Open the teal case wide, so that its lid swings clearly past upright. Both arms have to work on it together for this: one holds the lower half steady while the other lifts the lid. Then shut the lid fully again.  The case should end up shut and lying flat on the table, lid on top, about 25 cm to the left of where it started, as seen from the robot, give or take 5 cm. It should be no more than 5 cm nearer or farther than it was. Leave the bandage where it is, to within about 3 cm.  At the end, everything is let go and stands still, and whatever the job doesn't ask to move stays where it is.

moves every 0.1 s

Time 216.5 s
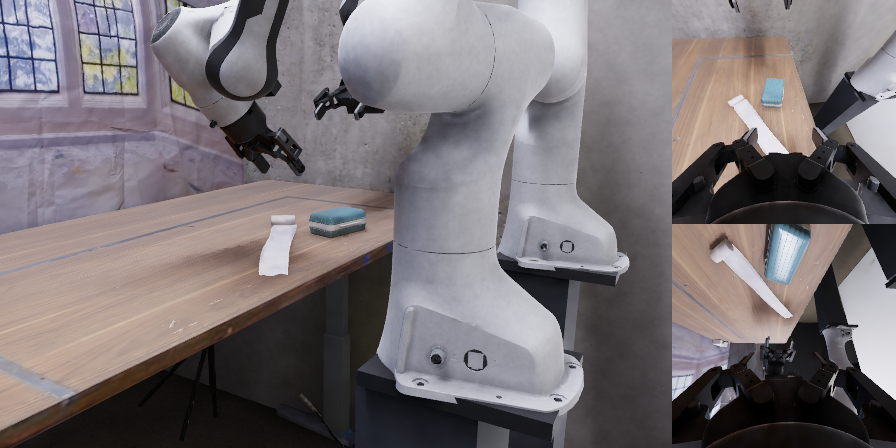C513 R498515566463548420590497456085e573415535 L476539525548571551576495435085e510415431

R490505507489499506500 L507517531508501494500
R489505507489498506500 L508517531508501495500
R489505506489499506500 L508518530508502495500
R489505507489499506500 L508518530507502495500
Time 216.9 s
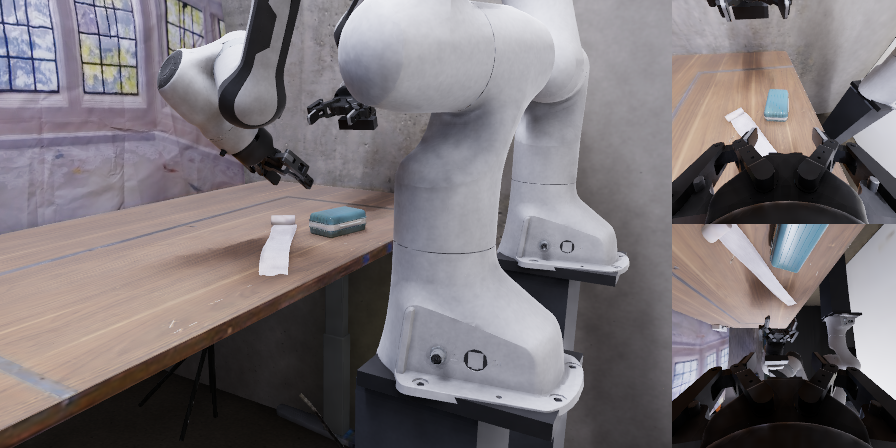C513 R494517568461531413591498458085e561422543 L480546537554562557574497433085e503422442

R490506507489499506500 L508518530507501494500
R490504506490498505500 L508518527507501495500
R493503504494499503500 L505512516505501497500
R494502504495499503500 L504509512504501497500
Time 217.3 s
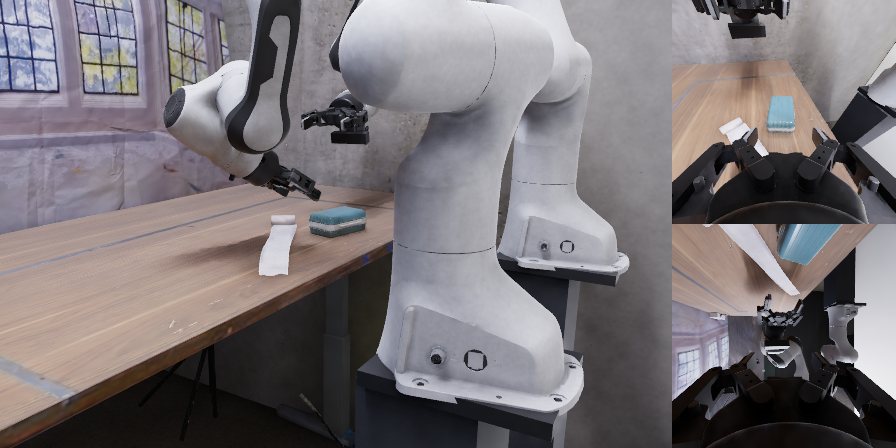C513 R490519570461518410592499460085e553429550 L483553546559554560572498431085e497429450

R495500503494500503500 L505507512504500497500
R496504504494500503500 L506511514504500497500
R496505504496500502500 L505511511503501498500
R497500502497499501500 L502505507
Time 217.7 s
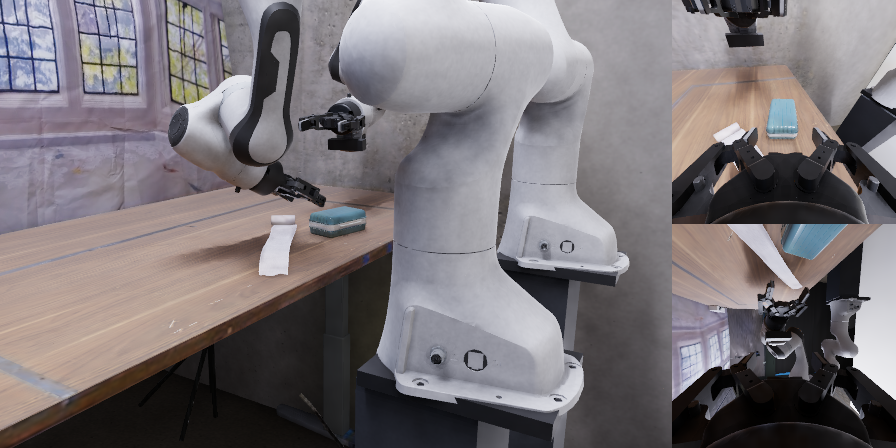C513 R489520571460510409592499460085e551433554 L486556550561549562572498430085e495433453

R497499502497499501500 L501503505503500499500
R498501502496500502500 L502505505503500498500
R497502502496500502500 L503507505503500497500
R498502502496499502500 L502506505503500498500
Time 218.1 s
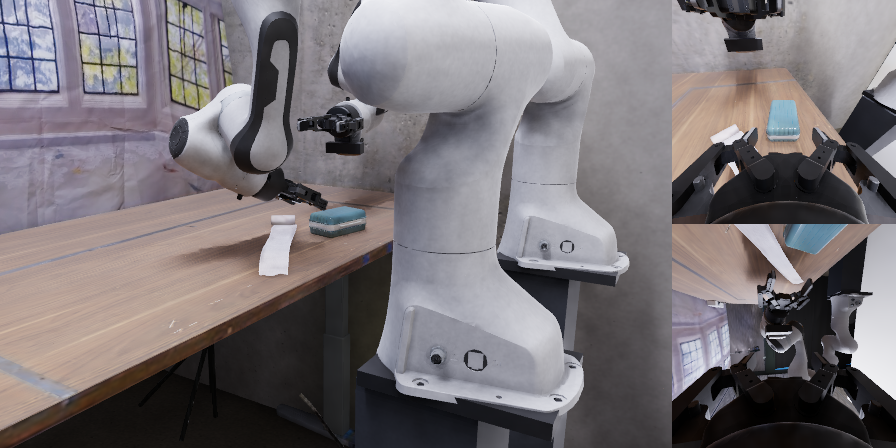C513 R488520572461504408592499461085e549436556 L487558552563545563571499430085e493436455

R497501502496499502500 L503504505503500498500
R498501502496500502500 L503504504502501498500
R499501502 L501503503
L499501501
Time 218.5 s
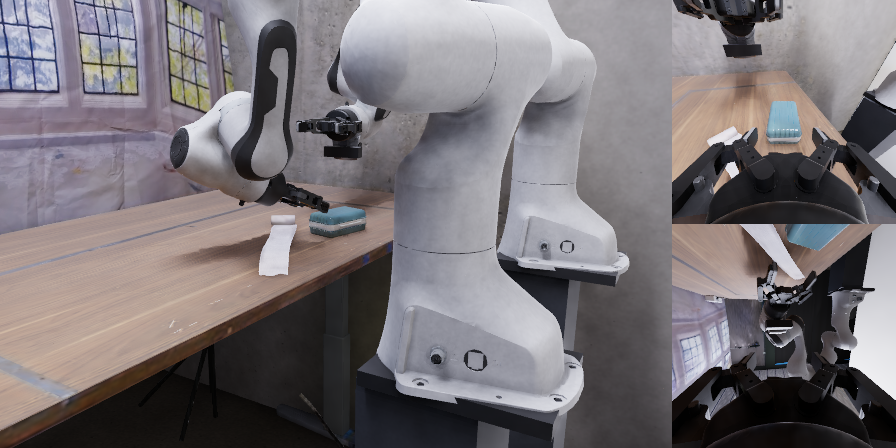C513 R487520572461500408592500461085e548438558 L487560554564543564571499429085e491438457

hold
hold
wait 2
L507505508501499500500
L513509514
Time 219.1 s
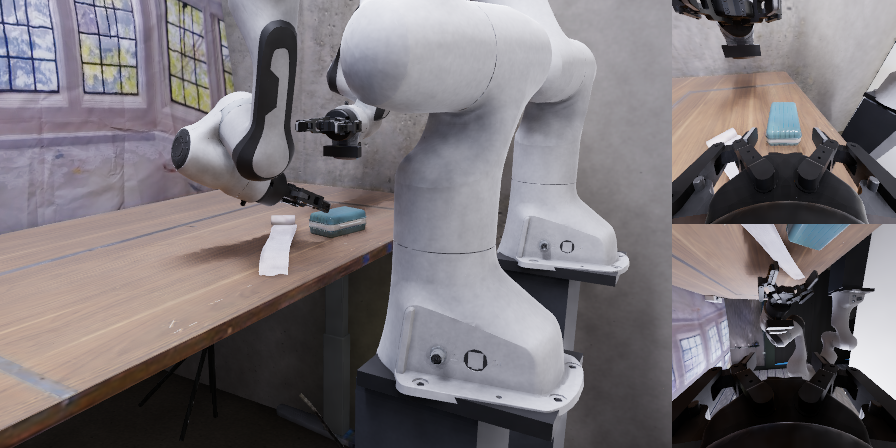C513 R487520572461500408592500461085e548438558 L489560555564542564571499430085e491438457

L514512517
L509510513
L504507510
L505508508500498500500
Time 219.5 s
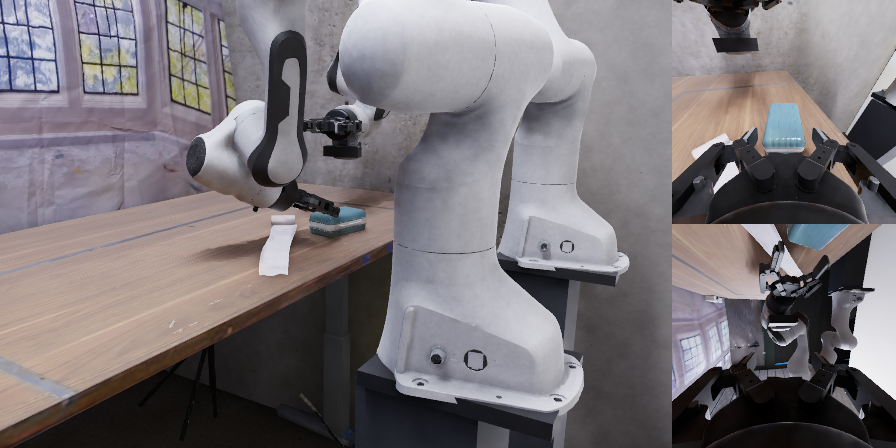C513 R487520572461500408592500461085e548438558 L493563559564542565571500430085e491441460

L505508508
L505506506
L501503504
L501504504
